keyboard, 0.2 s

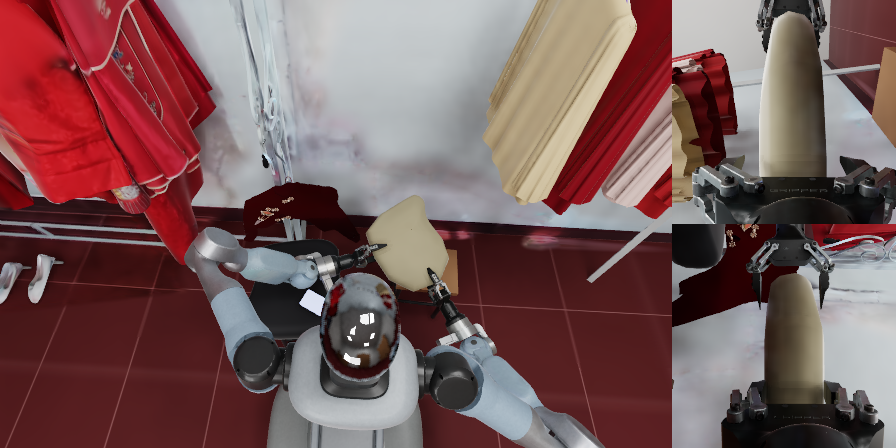R 302 1220 525, -43 -8 90, 3 -100 -7, 60. L 169 1211 601, 95 0 30, -2 100 7, 101. Camera 1817, 0 86 50, 100 0 0

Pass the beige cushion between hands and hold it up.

R> x41 L> d4 w2
